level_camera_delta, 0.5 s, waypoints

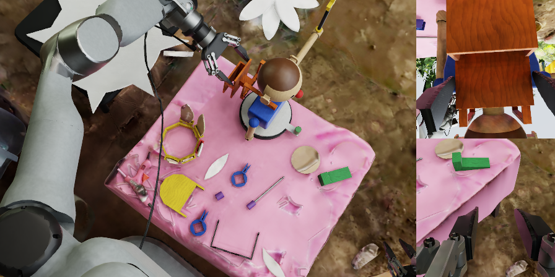R 466 1123 26, -13 68 72, 98 0 18, 41. L 88 1093 477, 70 52 -49, 57 1 82, 78. Camera 1275, 0 97 26, 100 0 0

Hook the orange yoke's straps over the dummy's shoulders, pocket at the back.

R500500500500500500499 L514501491500500500459
